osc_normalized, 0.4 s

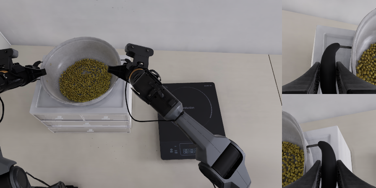R 407 61 306, 67 28 -69, 4 -94 -34, 20. L 386 390 301, 69 -10 -72, 8 -98 20, 21. Camera 3 2 935, 44 2 -90, 5 -100 0

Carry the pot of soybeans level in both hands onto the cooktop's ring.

[0.000, 0.002, 0.012, 0.000, 0.000, 0.000, 1.00, 0.002, -0.004, 0.006, -0.011, 0.014, 0.007, 1.00]
